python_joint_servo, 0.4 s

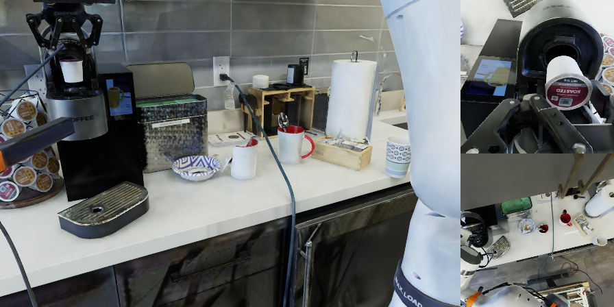R joints 25 24 22 -71 -21 108 40, 584 462 370, 31 4 -95, -14 99 0, 50. Camera -249 437 451, 86 -36 -36, -38 -92 0
arm.servo_j([0.442, 0.423, 0.389, -1.239, -0.375, 1.884, 0.700])
arm.gripper.move(0.050)

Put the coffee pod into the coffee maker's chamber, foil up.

arm.servo_j([0.435, 0.440, 0.387, -1.296, -0.388, 1.956, 0.718])
arm.gripper.move(0.010)
